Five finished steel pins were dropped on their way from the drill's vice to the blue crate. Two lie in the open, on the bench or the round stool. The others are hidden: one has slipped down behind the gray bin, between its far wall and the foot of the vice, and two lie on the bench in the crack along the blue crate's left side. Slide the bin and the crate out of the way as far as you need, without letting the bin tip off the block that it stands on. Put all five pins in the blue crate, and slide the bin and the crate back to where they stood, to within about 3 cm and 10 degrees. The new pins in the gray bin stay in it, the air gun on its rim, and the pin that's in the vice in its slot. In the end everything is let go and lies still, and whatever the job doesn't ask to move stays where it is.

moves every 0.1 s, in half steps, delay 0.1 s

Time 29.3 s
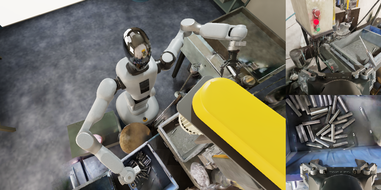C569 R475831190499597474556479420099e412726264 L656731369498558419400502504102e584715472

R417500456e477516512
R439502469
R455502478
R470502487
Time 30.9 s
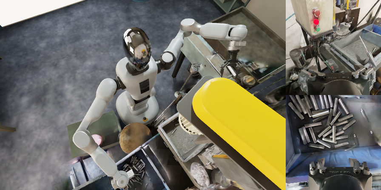C569 R466827187496596474553480418068e409726265 L656731369498558419400502504102e584715472

R602450564506498494500
R603450570509498493500e521504492
R603452570511496490500e524506491
R601458573515496486500
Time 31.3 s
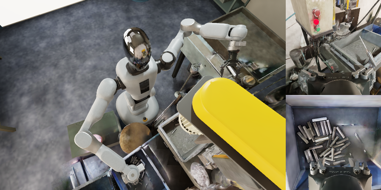C569 R486818200500598479554482418067e413725263 L656731369498558419400502504102e584715472

R597460575519496483500
R598458574524498479500
R595464579529498478500
R592482580530498476500
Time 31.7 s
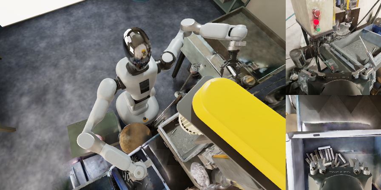C569 R506810216513599495554489416067e418726262 L656731369498558419400502504102e584715472

R591498581529498478500
R586522583524498479500
R587536581521498480500
R575558581518496485500
